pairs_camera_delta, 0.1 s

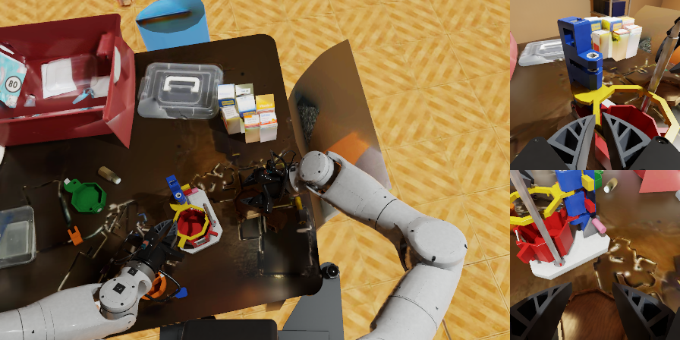R -21 64 1151, -75 22 62, 7 -91 41, 43. L -220 144 1088, 29 -58 76, 94 31 -12, 17. Camera 1194, -1 -38 -92

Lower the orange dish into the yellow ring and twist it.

R: position x=+0 y=+0 z=+0 grip=-1 | L: position x=-3 y=+4 z=-4 rotation rx=-0.1 ry=-0.1 rz=+0.0 grip=-1
